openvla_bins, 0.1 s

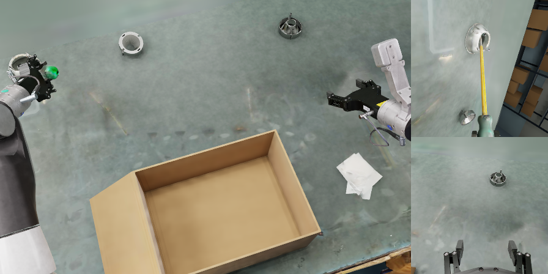R 314 -104 941, -33 -41 85, 91 -37 17, 69. L -361 -145 947, 7 -49 87, -34 -83 -45, 26. Camera 967, 0 -44 -90

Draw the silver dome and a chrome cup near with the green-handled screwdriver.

128 128 128 128 128 128 255 132 136 123 127 129 126 0
